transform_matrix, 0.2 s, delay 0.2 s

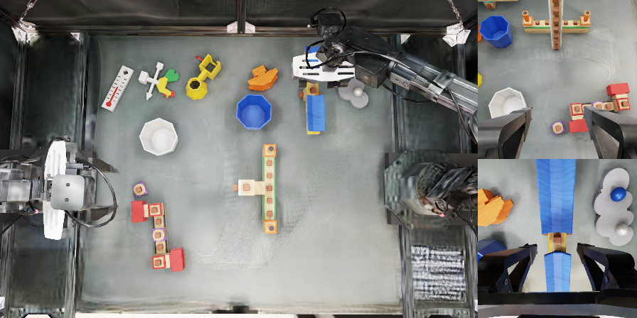R 252 -185 91, -1 0 -100, 0 -100 0, 55. L -6 236 270, 0 -58 -81, -100 0 0, 55. Camera -8 10 864, 10 -1 -100, 1 -100 1
right matrix: 1.000 0.003 -0.005 0.252 0.003 -1.000 -0.003 -0.185 -0.005 0.003 -1.000 0.091; gripper: 0.055
left matrix: -0.001 -1.000 0.004 -0.006 -0.815 -0.002 -0.580 0.236 0.580 -0.003 -0.815 0.270; gripper: 0.055

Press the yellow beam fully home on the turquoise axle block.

right matrix: 1.000 0.004 -0.005 0.254 0.004 -1.000 -0.003 -0.185 -0.005 0.003 -1.000 0.056
left matrix: 0.000 -1.000 0.003 -0.006 -0.815 -0.002 -0.579 0.236 0.579 -0.003 -0.815 0.270
